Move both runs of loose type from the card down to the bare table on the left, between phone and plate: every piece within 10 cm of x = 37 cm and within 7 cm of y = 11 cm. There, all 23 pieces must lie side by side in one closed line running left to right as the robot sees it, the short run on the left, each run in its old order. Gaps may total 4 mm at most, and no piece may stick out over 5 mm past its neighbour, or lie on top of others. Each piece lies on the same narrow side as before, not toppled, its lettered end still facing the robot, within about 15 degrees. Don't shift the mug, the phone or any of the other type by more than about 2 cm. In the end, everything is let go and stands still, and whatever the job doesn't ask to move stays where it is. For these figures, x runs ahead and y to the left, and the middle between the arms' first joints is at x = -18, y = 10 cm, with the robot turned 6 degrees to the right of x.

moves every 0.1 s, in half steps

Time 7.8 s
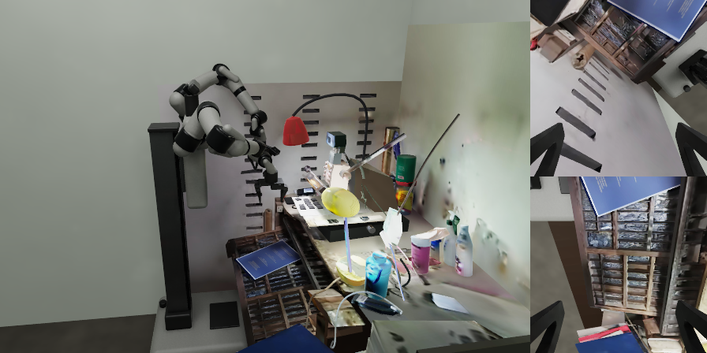C520 R506675646499600501599501515089e461588584 L494665736500600501440501420089e445550748

R509502509497486495460
R515506520495474491460
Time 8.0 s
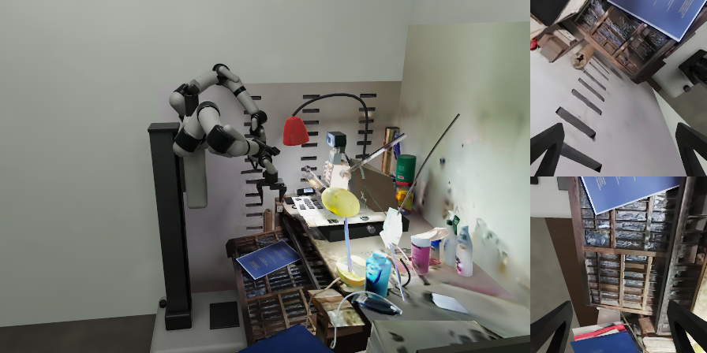C520 R506676647501600500598499520065e462588584 L494665736500600501440501420089e445550748

R518508529493466491463
R522506529494464489484
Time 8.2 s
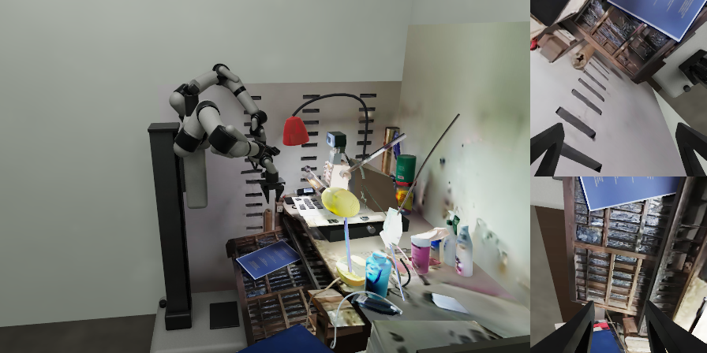C520 R508676650505600498595496532039e464588586 L494665736500600501440501420089e445550748

R522506529494464489500e523486524
R520508529494464489500e525484526
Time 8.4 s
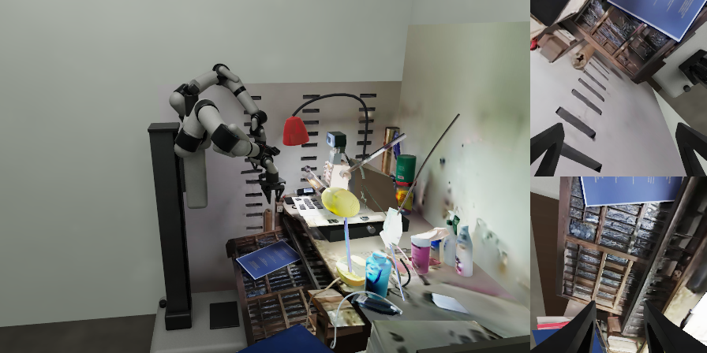C520 R509678652507600496590496544038e466587588 L494665736500600501440501420089e445550748

R530502531494464485500
R533498535494464483500
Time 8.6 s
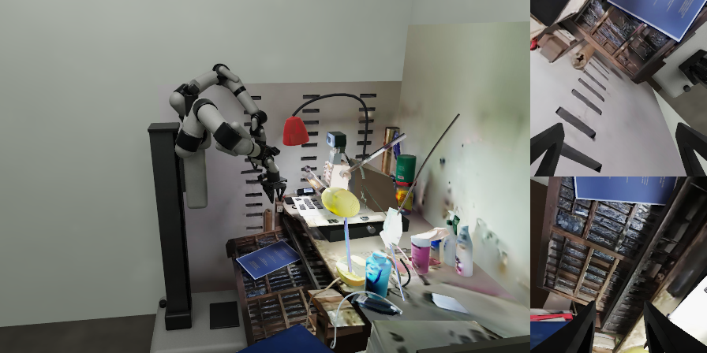C520 R513678655513599495583492556038e468586590 L494665736500600501440501420089e445550748

R524506530494464487500
R520508531494464489500
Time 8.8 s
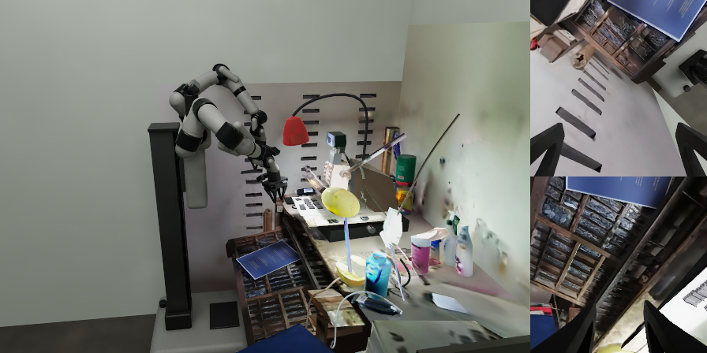C520 R515679658518598495574490566038e469587591 L494665736500600501440501420089e445550748

R522506527492466489500
R520506529492464489500
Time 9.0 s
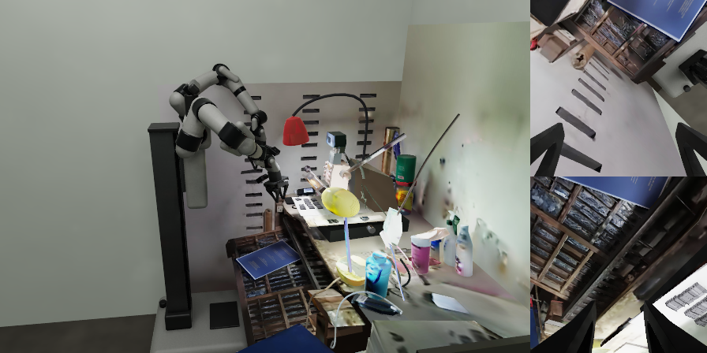C520 R517679661522597495565489575038e471587593 L494665736500600501440501420089e445550748

R520506529494464489500
R522506529494464489500
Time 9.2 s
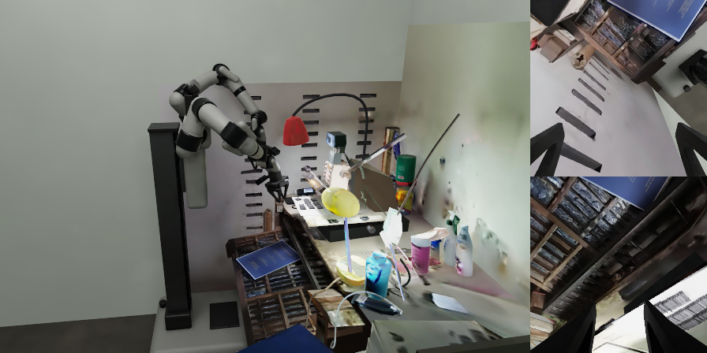C520 R519680663526596495555490583038e473587595 L494665736500600501440501420089e445550748

R524506530494464487500
R523504534494464487500
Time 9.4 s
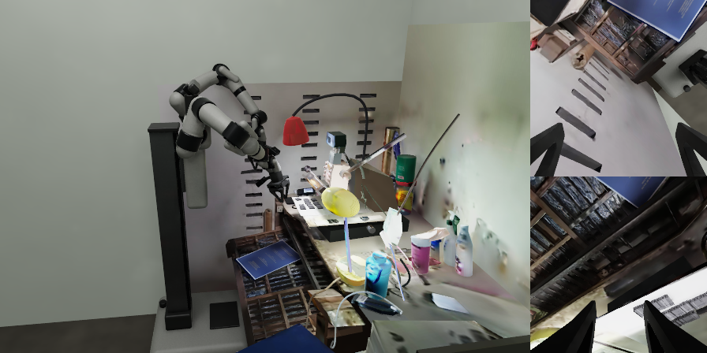C520 R521681666530595496543490590038e474587596 L494665736500600501440501420089e445550748

R521504533496464487500
R523502536496464487500
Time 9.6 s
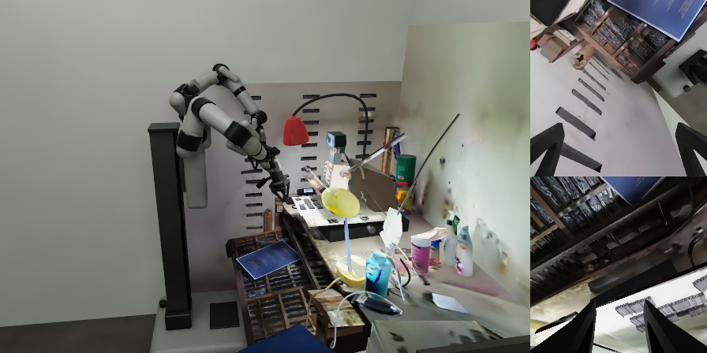C520 R524681669535594498531491594038e476587598 L494665736500600501440501420089e445550748

R519504533496464487500
R521504533496462487500
